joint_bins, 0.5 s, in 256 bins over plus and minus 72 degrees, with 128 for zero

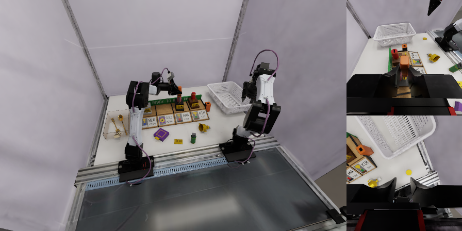R joints -34 56 67 -67 -3 -5, 179 -416 228, 50 -26 -82, -46 -89 0, 44. L joints -23 123 88 25 77 11, 412 -41 195, -16 -99 -5, -99 16 -1, 20. Camera -432 176 756, 72 -14 -68, -19 -98 0

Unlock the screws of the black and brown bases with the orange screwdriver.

128 128 128 128 128 128 126 128 128 128 128 128 128 0
